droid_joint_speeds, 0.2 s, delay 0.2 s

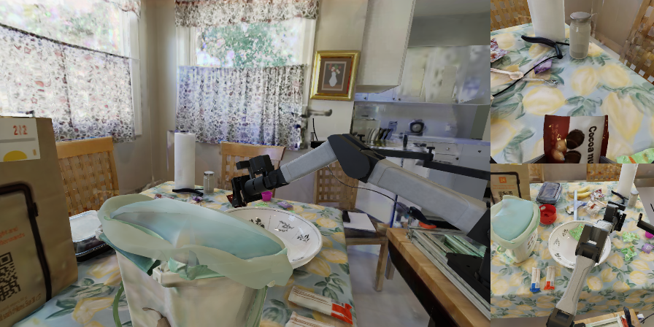R joints -35 164 128 7 7 3, 564 -417 46, 65 -60 -47, -67 -74 1, 61. Camera 423 456 405, 14 -97 -22, -99 -16 5

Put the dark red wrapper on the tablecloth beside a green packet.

[0.00, 0.00, -0.03, 0.03, -0.01, 0.00, 0.20]
